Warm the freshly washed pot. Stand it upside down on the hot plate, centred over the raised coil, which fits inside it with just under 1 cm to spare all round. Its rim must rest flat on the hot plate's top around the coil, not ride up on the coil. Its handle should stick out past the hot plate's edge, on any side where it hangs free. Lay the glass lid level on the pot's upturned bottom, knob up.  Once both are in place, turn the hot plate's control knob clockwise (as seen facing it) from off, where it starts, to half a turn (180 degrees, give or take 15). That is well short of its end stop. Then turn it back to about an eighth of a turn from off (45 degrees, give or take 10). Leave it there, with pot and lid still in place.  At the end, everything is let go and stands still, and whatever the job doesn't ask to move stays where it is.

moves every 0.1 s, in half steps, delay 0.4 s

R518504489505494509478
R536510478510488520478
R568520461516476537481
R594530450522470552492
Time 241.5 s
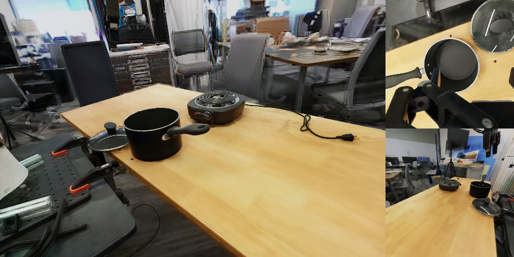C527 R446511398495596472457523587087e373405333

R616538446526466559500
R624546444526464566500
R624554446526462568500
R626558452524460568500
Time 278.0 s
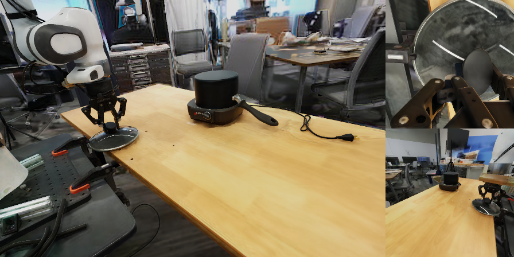C527 R426574405500600500580500560037e397410363

R577404517499454502490
R577372517499438502490
R579346516501428502490
R580328514501422502490
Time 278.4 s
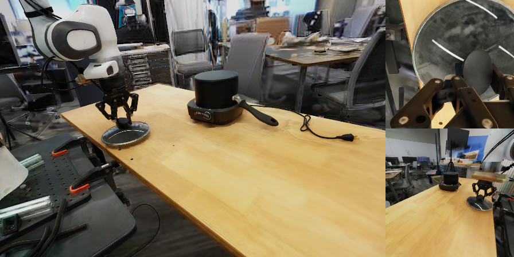C527 R437572410501600500577499564037e398410364

R584322511501418502490
R587332510501418502490
R594344510500418500490
R606366511498418499490
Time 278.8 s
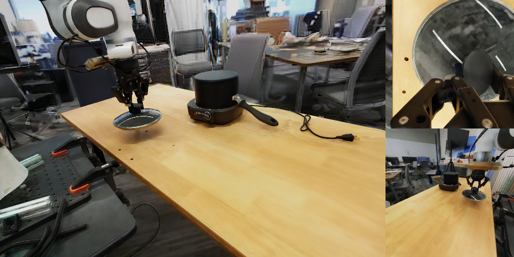C527 R448559416500600499553501585037e398408357

R618384514496416499490
R634408520496418499490
R646430529494418502490
R661456538494420502490
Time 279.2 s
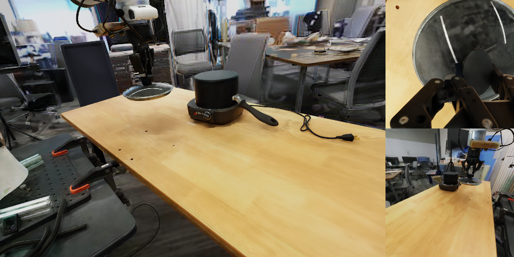C527 R461537421500600501513499599037e396406347

R673476543492422500490
R673488543492426500490
R669492542492430500490
R648492535494440502490
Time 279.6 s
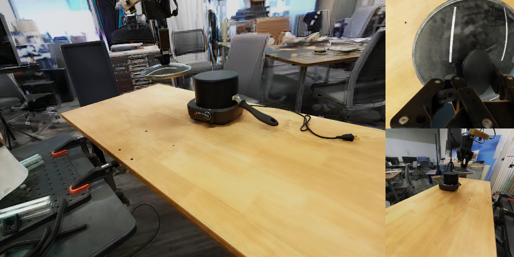C527 R478524427501600502469498595037e399407352

R628492530494450502490
R601502521496462501490
R580510512497472503490
R554514502497482503490
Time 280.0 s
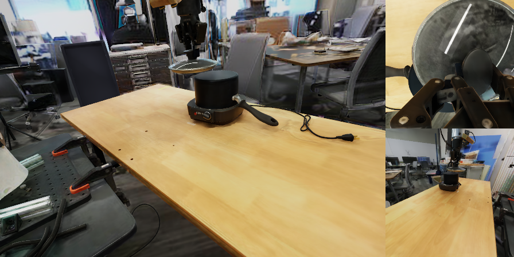C527 R500525435501600501436500577037e409415367

R538514494497490503490
R526504489
R519494487
R516494483
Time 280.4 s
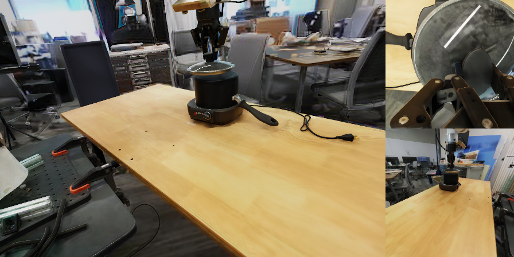C527 R514529440501600500421501562037e418423376

R514496482
R514498482
R514500482
R514500482
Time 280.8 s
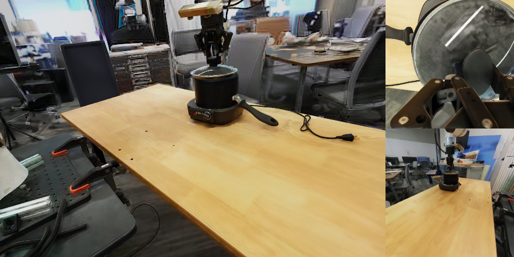C527 R516533441501600500419501559037e420427379

R514500482
R514500482
R514500482
R514500482
R512500482
R509500485
R503500489
R498500494e504496491
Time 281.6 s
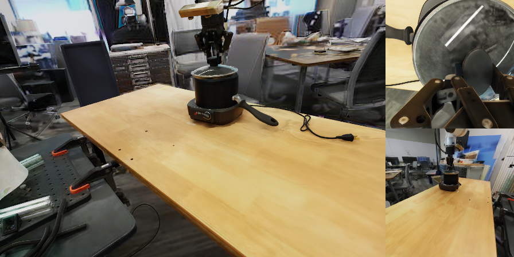C527 R516533441501600500419500559037e421427379

R497500497
R497500497
R495500497
R495500497
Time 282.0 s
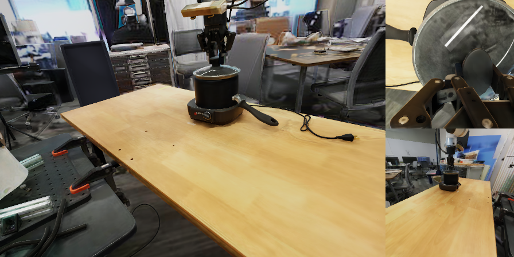C527 R518533439500600500419500559037e422427378

R495500497
R495500497
R495500497
R495500497
